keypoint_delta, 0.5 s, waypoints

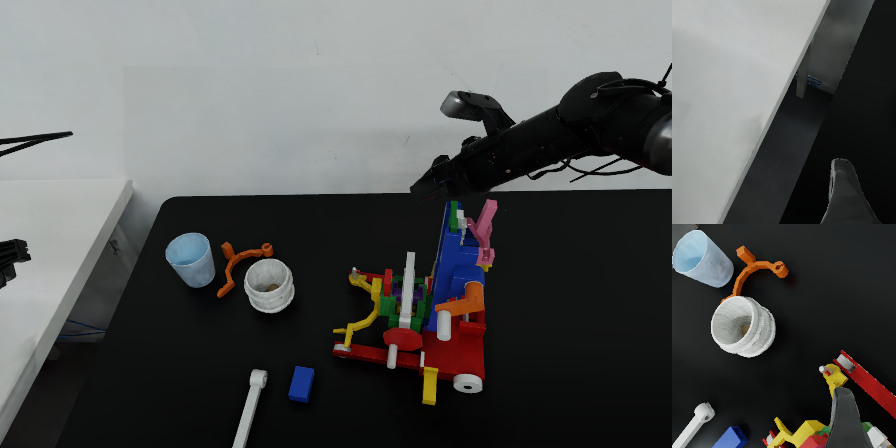R 114 398 429, -63 72 29, 74 44 51, 40. L -389 343 261, -24 79 56, 92 1 38, 37. Camera 635, -3 73 68, 100 4 0

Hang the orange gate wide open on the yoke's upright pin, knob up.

R499480497495495500501498507 L500500500496500498504500502
